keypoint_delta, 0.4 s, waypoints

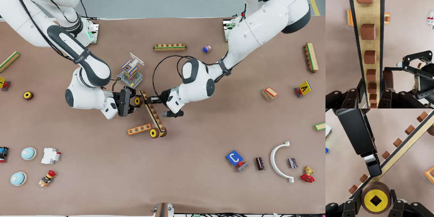R -143 925 387, 65 71 26, -14 45 -88, 52. L -89 921 380, -76 64 9, -64 -72 -27, 31. Camera 1038, -2 94 35, 100 2 0

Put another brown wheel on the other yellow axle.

R511506506487520474499485547 L488482496515517505473473488
